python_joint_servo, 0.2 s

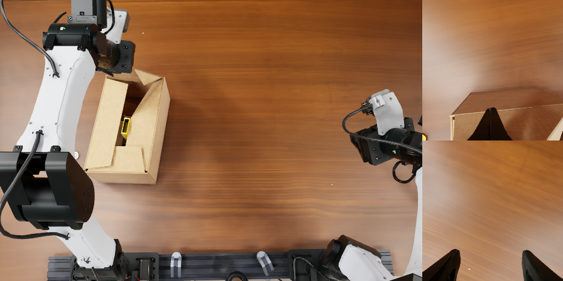R joints -25 69 55 -54 -21 -42, 269 -307 178, 46 18 -87, 35 -94 -1, 49. L joints -1 109 98 -55 3 6, 455 229 186, 39 -7 -92, -14 -99 1, 0. Camera 32 32 908, 30 -1 -95, -2 -100 0
right.servo_j([-0.442, 1.210, 0.968, -0.936, -0.374, -0.740])
right.gripper.move(0.049)
left.servo_j([-0.021, 1.901, 1.705, -0.960, 0.048, 0.098])
left.gripper.move(0.000)

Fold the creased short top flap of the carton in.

right.gripper.move(0.050)
left.servo_j([0.001, 1.777, 1.486, -0.885, 0.053, 0.110])
